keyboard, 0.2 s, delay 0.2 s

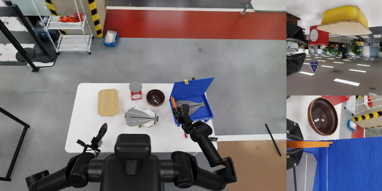R 283 1208 573, -13 60 79, 99 0 16, 16. L -249 1230 443, 38 0 93, 0 -100 0, 20. Camera 1374, 2 87 49, 100 -2 0

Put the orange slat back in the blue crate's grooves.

R> x16
